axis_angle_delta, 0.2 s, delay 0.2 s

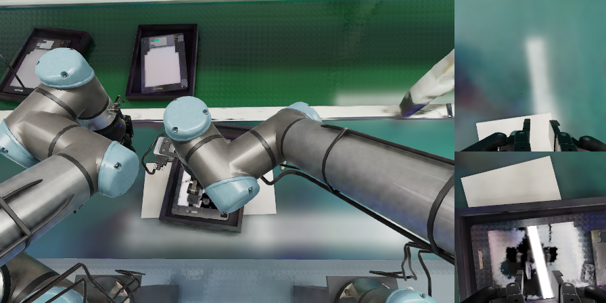R 312 72 73, 1 2 -100, 97 -23 1, 38. L 361 265 110, -7 0 -100, 98 -17 -6, 26. Camera 74 -14 779, 40 3 -91, 0 -100 -4

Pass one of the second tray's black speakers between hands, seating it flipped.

right position: 0.7 0.1 -1.8; rotation: -0.63 0.45 0.64 1.1; gripper: 3.8
left position: -0.3 0.2 -0.2; rotation: 0.05 -1.00 0.00 3.9; gripper: 2.6
